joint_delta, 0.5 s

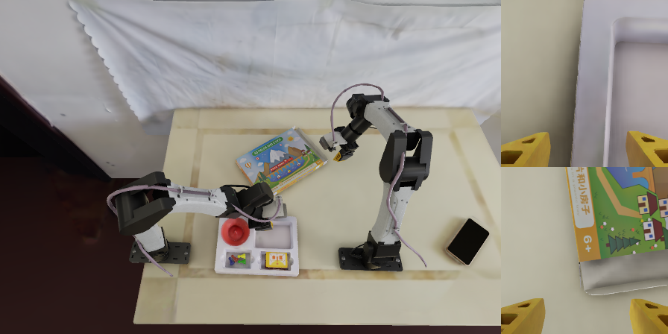R joints 5 123 100 -75 -24 -114, 375 -251 89, -16 39 -91, 89 45 4, 51. L joints -67 98 48 -8 9 15, 128 -16 43, 7 -54 -84, -100 -9 -3, 43. Camera -160 28 935, 48 3 -88, 4 -100 -1

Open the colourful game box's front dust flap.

R513552521486537513499 L446535621439278254471
